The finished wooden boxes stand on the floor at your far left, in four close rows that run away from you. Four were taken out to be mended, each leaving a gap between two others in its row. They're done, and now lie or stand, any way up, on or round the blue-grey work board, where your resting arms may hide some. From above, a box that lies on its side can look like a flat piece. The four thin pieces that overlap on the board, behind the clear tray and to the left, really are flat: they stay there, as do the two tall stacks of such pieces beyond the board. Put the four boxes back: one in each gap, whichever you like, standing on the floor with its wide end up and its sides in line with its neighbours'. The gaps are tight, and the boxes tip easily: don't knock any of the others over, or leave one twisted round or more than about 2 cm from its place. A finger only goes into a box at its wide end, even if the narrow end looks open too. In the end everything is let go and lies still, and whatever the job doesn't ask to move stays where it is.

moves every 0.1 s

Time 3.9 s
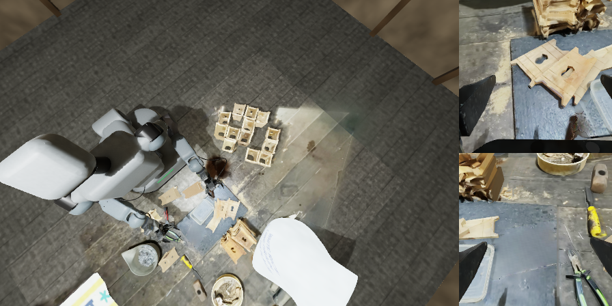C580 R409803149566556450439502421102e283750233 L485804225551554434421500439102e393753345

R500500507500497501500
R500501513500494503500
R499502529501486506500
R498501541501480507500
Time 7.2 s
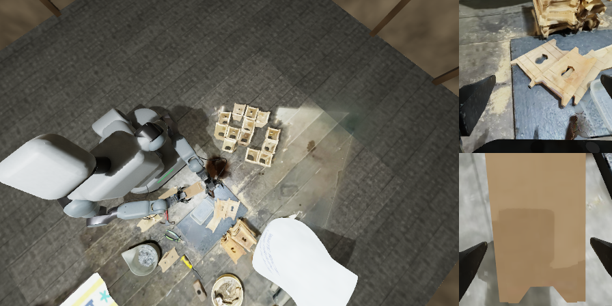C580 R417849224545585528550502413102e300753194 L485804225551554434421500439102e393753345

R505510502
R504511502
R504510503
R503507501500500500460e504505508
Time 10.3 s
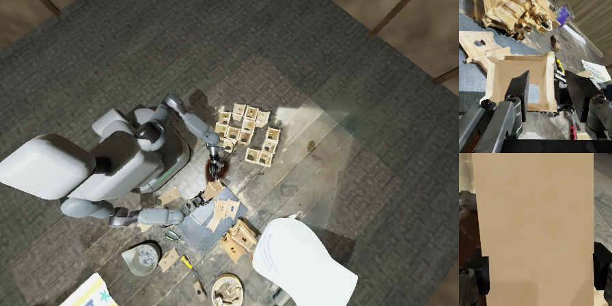C580 R468822225575537556565476428070e330759192 L478790249511529405439426470037e406733369

R503497500
R503497500
R503496501
R503495501
R503495501
R503495501
R503495501
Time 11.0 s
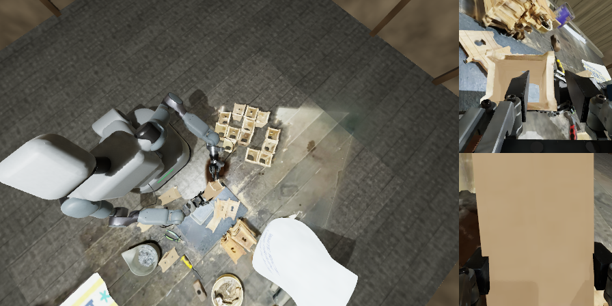C580 R468822225575537555565476428070e330759192 L478790250511529405440426470037e406733370

R503496501
R502497501
R502498500
hold
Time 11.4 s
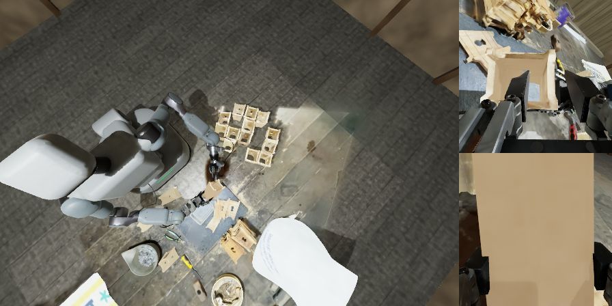C580 R469821225575536556565476428070e330759192 L478790250511529405440426470037e406733369

hold
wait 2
L500503492
L501506484
L499509472499500499500
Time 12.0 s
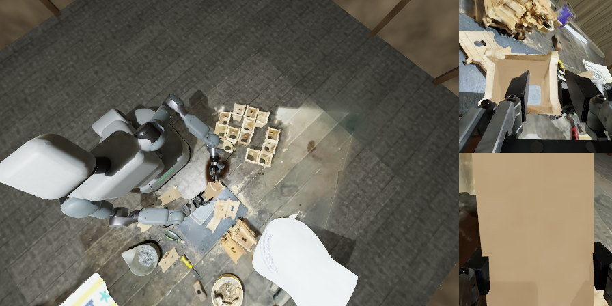C580 R469821225575536556565476428070e330759192 L479792246511530405439427470037e407735368

L498513466
L492515469e510514488
L489515476e507509491
L487515483
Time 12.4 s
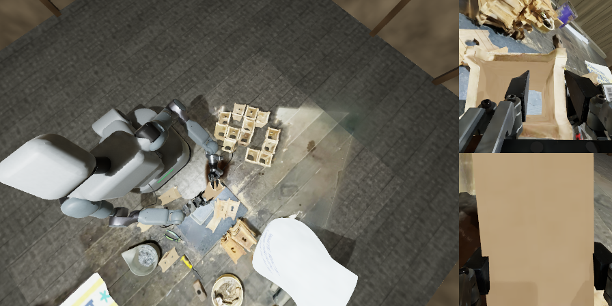C580 R469821225575536556565476428070e330759192 L477797236512529405439427470037e410740363

L489512485
L493507491499500500464
L497502496499500500464
L499500498500500500477
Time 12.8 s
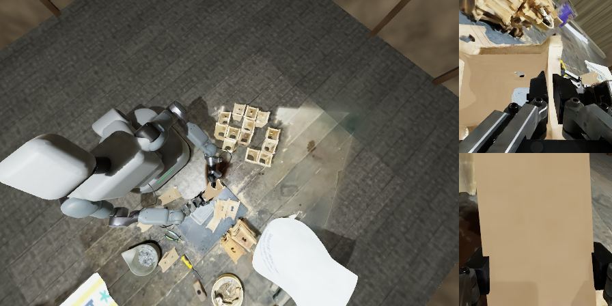C580 R469821225575536555565476428070e330759192 L474800232512529405439427470007e409742361

L499500498500500500494
L499500499500500500494
L499499499500500500494
L499499499
L499500498
L500500498
L500499499
R500500500500500500533 L499499499
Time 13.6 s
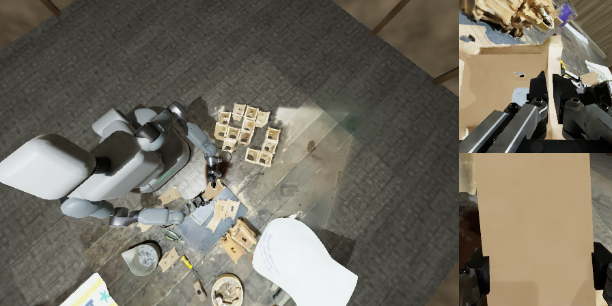C580 R469821225575536555565476428071e330759192 L474800232512529405439427470007e409742361

R499499500500500500533 L499500499
R493497496500500500528
R487497491500500501511 L499498498
R474494480 L499497498
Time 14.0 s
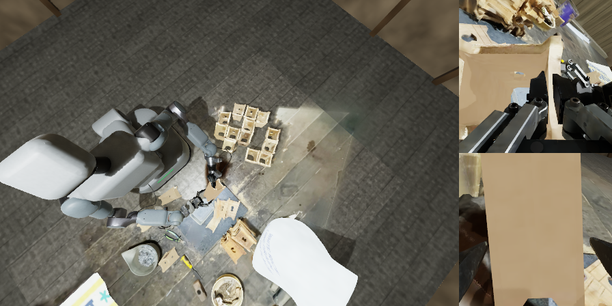C580 R466818223575535556565476428101e326758190 L474801232512529405439427470007e409742361

R464487474 L499497498
R451490473498502504500 L503494503501499499494
R444492478497503507500 L507491508503498499494
R437499488496504511500 L516483519507495498494
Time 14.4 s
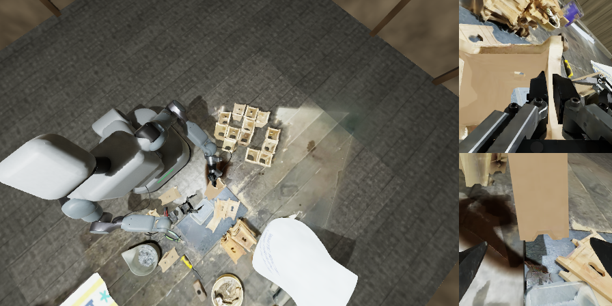C580 R445815213574543552565479426101e307751185 L477800236515534407440429464007e408740363

R435503493495504514500 L523476528510492496494
R433505498495504515500 L529468536512490495494
R434504496494505515500 L531465541514489495494e496465527
R433505497495505516500 L534466544516489494494e502463527
